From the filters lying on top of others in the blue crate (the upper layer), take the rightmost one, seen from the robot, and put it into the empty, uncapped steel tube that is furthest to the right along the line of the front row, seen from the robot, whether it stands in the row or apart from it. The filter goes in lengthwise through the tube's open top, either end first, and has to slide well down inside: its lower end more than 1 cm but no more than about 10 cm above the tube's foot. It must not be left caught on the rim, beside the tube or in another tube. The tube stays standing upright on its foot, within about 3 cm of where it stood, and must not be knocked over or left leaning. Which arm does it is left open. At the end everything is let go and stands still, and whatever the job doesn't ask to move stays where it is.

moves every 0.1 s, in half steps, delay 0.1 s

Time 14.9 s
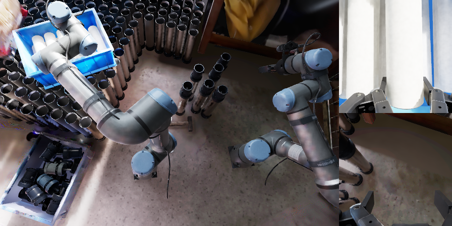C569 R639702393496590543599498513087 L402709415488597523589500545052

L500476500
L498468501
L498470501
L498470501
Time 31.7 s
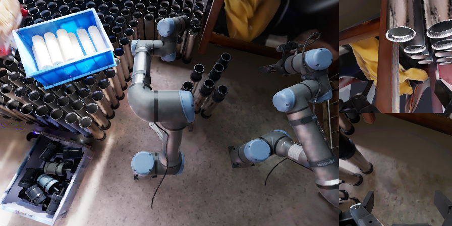C569 R639702393496590543599498513087 L550709475555551566423501563087

hold
hold
hold
hold
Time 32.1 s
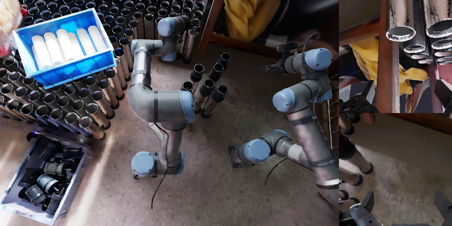C569 R639702393496590543599498513087 L551708475555551567423500563087

hold
hold
hold
hold
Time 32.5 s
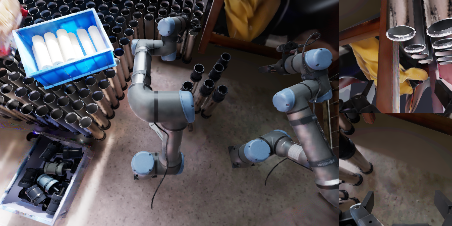C569 R639702393496590543599498513087 L551708475555551567423500563087

hold
hold
hold
hold
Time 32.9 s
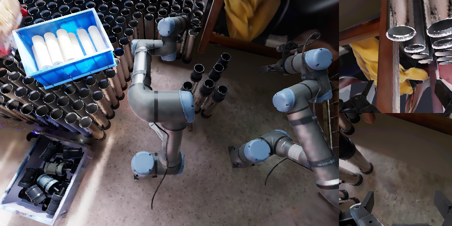C569 R639702393496590543599498513087 L551708475555551567423500563087

hold
hold
hold
